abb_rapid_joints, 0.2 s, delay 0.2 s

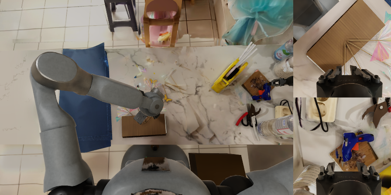R joints 49 33 -144 63 -72 29 26, 463 -644 90, 21 1 -98, -3 100 1, 59. L joints 149 74 -79 -112 29 -24 47, 306 18 70, 1 -1 -100, 65 76 0, 23. Camera 141 4 1055, 25 4 -97, 1 -100 -4
T_ROB_R: MoveAbsJ [48.9,32.8,-144.1,62.7,-71.6,29.5,25.6], vmax, fine, tool0;
T_ROB_R: g_MoveTo 59.1;
T_ROB_L: MoveAbsJ [149.0,73.9,-79.3,-112.5,29.3,-24.3,47.5], vmax, fine, tool0;
T_ROB_L: g_MoveTo 23.3;

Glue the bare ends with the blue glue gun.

T_ROB_R: g_MoveTo 59.7;
T_ROB_L: MoveAbsJ [145.1,65.2,-78.7,-117.7,32.0,-28.6,47.1], vmax, fine, tool0;
T_ROB_L: g_MoveTo 23.9;
